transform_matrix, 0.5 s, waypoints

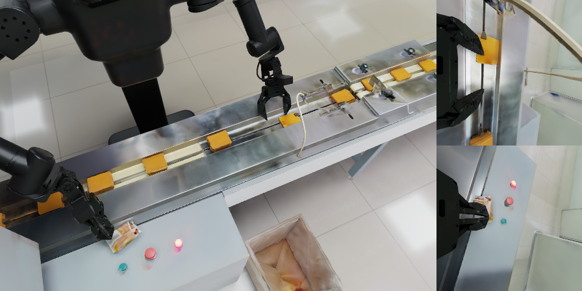R 368 -275 88, 51 12 -85, 24 -97 1, 0. L 139 506 31, 64 -9 -77, -1 -99 11, 94. Camera 748 -39 1087, -48 21 -85, 40 92 0
right matrix: 0.827 0.235 0.510 0.368 0.205 -0.972 0.117 -0.275 0.524 0.008 -0.852 0.088; gripper: 0.000
left matrix: 0.770 -0.005 0.637 0.139 0.067 -0.994 -0.089 0.506 0.634 0.111 -0.765 0.031; gripper: 0.094

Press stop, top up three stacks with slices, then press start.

right matrix: 0.834 0.176 0.523 0.435 0.146 -0.984 0.099 -0.274 0.532 -0.006 -0.846 0.050
left matrix: 0.768 0.000 0.640 0.144 0.064 -0.995 -0.076 0.576 0.637 0.100 -0.764 0.025; gripper: 0.095
